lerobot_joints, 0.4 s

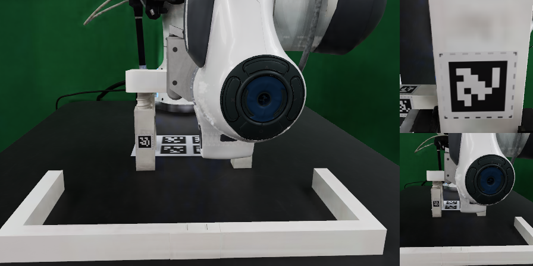R joints 1 55 -1 -81 2 53 -45, 435 4 143, -99 2 -11, -11 1 99, 31. Camera 1004 -89 232, -95 13 -28, 13 99 1
{"j1.pos": 1.0, "j2.pos": 55.0, "j3.pos": -1.4, "j4.pos": -80.9, "j5.pos": 1.6, "j6.pos": 52.7, "j7.pos": -45.3, "grip.pos": 39}

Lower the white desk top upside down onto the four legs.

{"j1.pos": 1.0, "j2.pos": 56.7, "j3.pos": -1.3, "j4.pos": -79.4, "j5.pos": 1.6, "j6.pos": 51.8, "j7.pos": -45.1, "grip.pos": 0}
